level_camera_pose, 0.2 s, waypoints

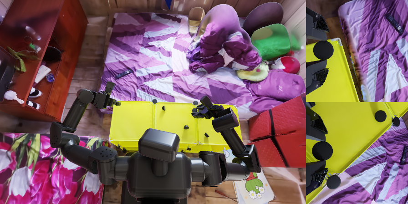R 318 1101 372, -39 85 35, 67 0 75, 40. L -276 1099 436, 10 94 32, 95 0 -31, 39. Camera 1181, 1 93 37, 100 -1 0
R580775343461585535567500575040 L431775359510594532595500469039

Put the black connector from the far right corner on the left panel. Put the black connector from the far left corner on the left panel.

R562775339458585532561500579000 L434774356516594531588501452000
